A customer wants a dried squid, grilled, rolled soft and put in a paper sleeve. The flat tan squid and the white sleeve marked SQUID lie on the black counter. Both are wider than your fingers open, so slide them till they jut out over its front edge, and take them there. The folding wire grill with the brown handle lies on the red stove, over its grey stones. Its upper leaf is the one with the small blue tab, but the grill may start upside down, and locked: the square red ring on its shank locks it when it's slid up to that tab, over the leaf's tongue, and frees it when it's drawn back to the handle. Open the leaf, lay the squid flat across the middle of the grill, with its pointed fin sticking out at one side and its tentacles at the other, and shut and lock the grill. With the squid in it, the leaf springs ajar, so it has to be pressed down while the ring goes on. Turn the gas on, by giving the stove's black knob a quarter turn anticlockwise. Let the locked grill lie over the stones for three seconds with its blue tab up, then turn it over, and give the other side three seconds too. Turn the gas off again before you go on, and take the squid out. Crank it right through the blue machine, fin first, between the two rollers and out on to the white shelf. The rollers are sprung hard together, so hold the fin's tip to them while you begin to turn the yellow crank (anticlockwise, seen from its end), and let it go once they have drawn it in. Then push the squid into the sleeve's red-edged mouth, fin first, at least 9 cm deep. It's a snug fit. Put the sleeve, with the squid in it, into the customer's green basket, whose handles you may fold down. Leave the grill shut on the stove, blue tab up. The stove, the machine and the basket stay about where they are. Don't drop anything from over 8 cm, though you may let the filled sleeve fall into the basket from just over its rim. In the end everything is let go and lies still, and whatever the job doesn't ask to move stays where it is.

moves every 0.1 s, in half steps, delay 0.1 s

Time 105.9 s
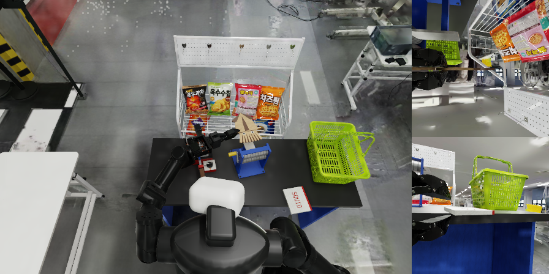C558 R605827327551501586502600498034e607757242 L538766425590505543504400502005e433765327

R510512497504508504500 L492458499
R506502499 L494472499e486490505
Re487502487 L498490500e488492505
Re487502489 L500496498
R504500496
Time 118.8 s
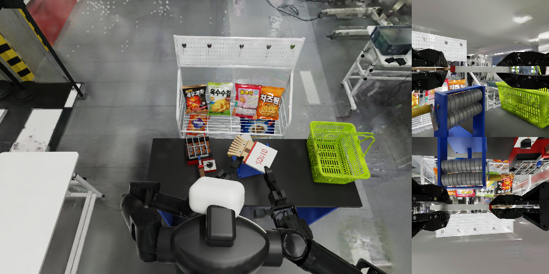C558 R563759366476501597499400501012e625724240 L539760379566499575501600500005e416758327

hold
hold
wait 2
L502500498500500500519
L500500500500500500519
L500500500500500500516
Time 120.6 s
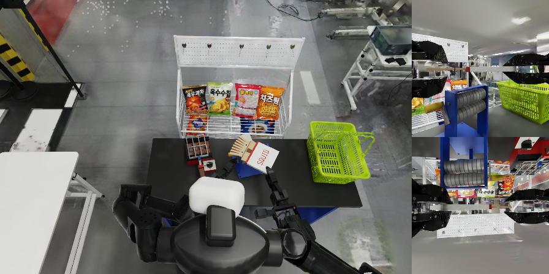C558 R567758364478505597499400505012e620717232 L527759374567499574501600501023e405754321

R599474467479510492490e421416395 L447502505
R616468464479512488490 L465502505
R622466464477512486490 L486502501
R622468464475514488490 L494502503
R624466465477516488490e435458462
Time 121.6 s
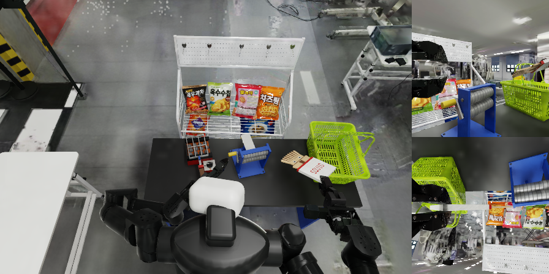C558 R627745346514549586501413550012e597690211 L520759375567499574501600500023e396750315

R622478485474550494490e536486525 L496504502
R619480492474556494490e568486548
R602480501476556496490
R596484502478554496490
R576486507482544496490
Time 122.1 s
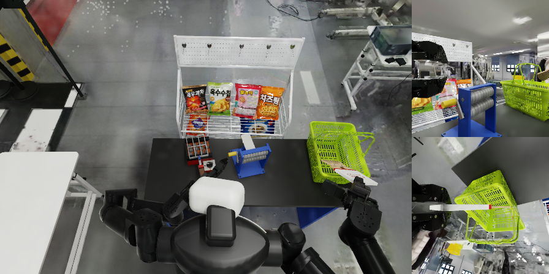C558 R659742342554565554529426561012e610685223 L519759375567499574500600500023e396750315

R564488506484536497490
R542492506490524497490
R528496506494514497490
R512498503496506500490
R504498502
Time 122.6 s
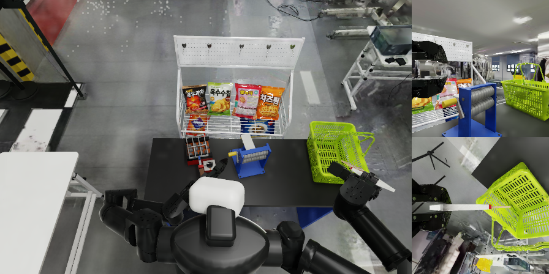C558 R669740342564568536540431560012e622682241 L519759375567500574500600500023e395750315

hold
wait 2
R501508512
R500516522
R500536544500498500490
R503552560502498500490
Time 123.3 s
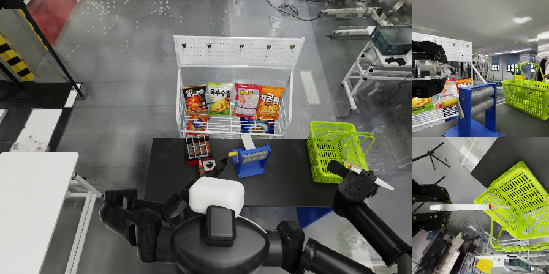C558 R669743347564567537539430560012e626684248 L519760375567500574500600500023e395750315

R502568568500496502490
R504570571
R502570570
R498570570500498502490
R496564570
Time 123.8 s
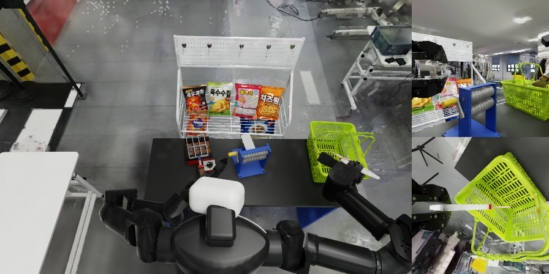C558 R669760366563568539538430560012e633696267 L519760375567500574500600500023e395750315

R498562566
R494564568
R496562568
R496564566
R496562566
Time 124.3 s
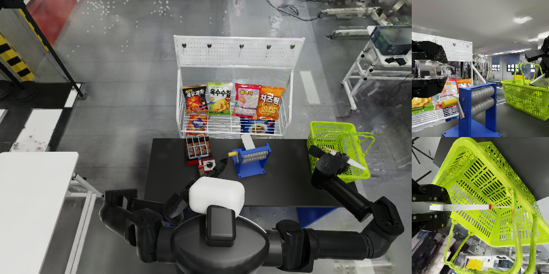C558 R669774384563567539538430560012e634711284 L519760375567500574500600500023e395750315

R495558556
R496550550
R499530534
R498520522
R501506510500500500517
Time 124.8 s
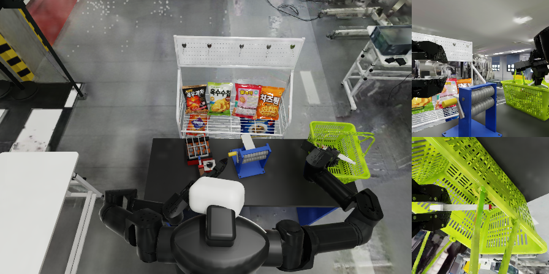C558 R668785395562568539538430560012e631721295 L519760375567500574500600500023e395750315

R500502504500500500517
R500500500500500500515
R500502500498500500507
hold
hold
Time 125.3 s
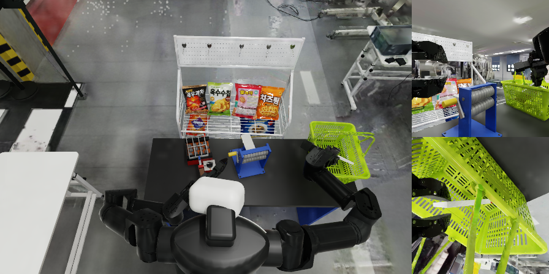C558 R668785396563568538538430561027e631721296 L519760375567500574500600500023e395750315

hold
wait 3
R501490490
R502478478
R506452450
R506432432
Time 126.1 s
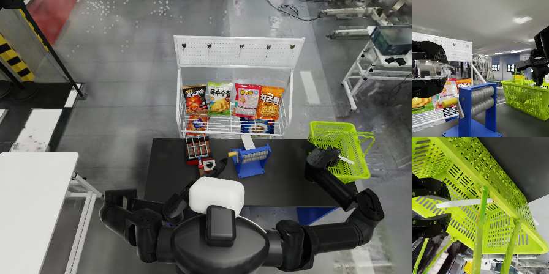C558 R668781391562568538538431561027e632716291 L519760375567500574500600500023e395750315

R507418422
R503416418
R504424428
R503432442
R501456464
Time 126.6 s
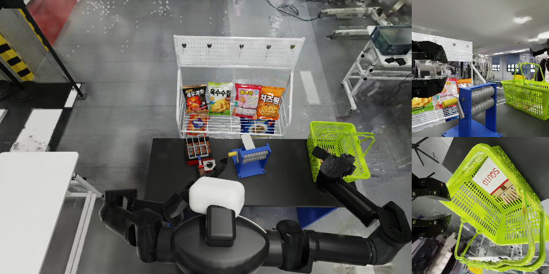C558 R669763372562569538539431561027e635701275 L519760375567500574500600500023e395750315

R502472478
R499488490
R500494496
hold
hold
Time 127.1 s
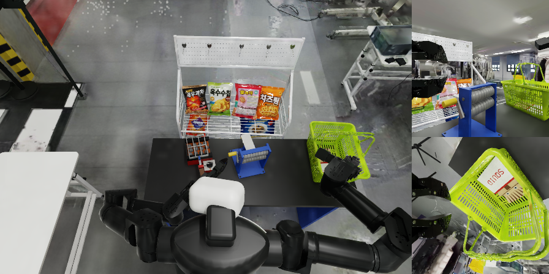C558 R670759369562568538538431561027e634697270 L519760375567500574500600500023e395750315

hold
hold
hold
hold
hold
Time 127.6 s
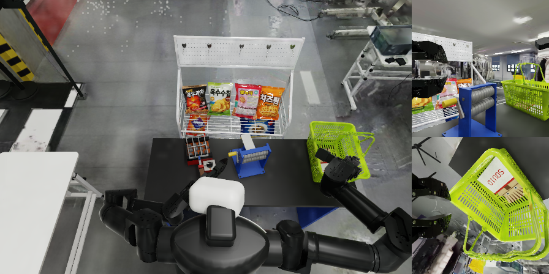C558 R670759369562568538538431561027e634697270 L519760375567500574500600500023e395750315

hold
hold
hold
hold
hold
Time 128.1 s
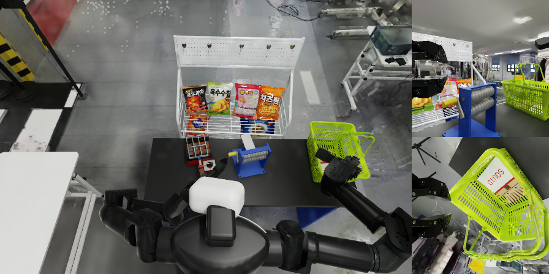C558 R670759369562568538538431561027e634697270 L519760375567500574500600500023e395750315

done
